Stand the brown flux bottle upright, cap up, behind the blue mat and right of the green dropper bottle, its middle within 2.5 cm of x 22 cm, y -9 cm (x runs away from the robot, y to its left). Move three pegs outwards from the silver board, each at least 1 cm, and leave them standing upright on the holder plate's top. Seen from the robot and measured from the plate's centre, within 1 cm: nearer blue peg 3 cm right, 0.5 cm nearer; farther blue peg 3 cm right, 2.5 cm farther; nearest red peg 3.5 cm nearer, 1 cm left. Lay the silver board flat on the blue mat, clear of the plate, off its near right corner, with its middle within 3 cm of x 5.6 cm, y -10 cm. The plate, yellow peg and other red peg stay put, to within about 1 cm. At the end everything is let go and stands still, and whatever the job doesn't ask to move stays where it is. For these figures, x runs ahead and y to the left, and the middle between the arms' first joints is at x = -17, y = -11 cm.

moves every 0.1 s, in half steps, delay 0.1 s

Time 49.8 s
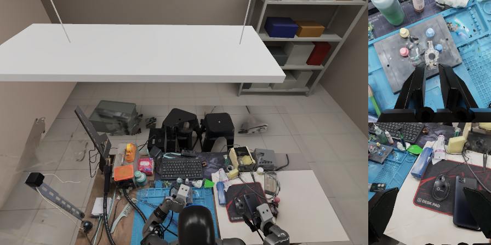C547 R579729321465558574592505539082e582727260 L504763346521585549592499462015e464736303

L513506464498524500500e475492495
L513508462498524500500e473488496
L513506464498522500500
L521506463498522498500
L515510464498524498500
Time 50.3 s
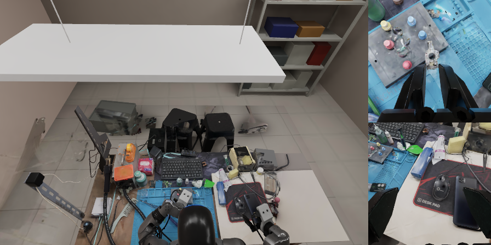C547 R579729321465558574592505539082e582727260 L507764339528585545585500447015e460735301

L513514462498526500500
L508512473500520502500
L507514477502518502500e487496494
L507520475500518502500e487498492
L506524473500518502500
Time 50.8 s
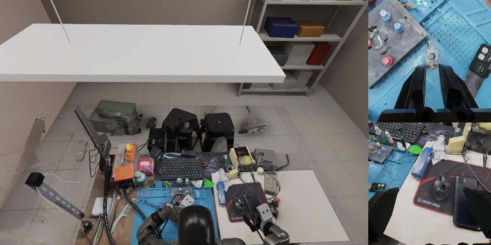C547 R579729321465558574592505539082e582727260 L509766332535585539575500433015e459736300

L509520479500514500500
L502520488500508502500
L499522496
L498522498
L498522498
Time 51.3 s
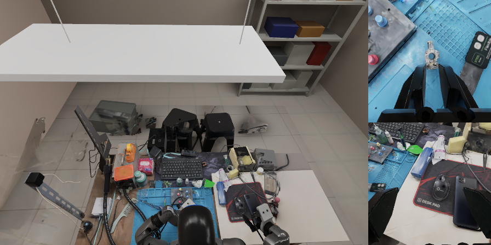C547 R579729321465558574592505539082e582727260 L510769329538585536570499429015e458736298

L498518500
L498518500
L498516500
L498516498
L498512500
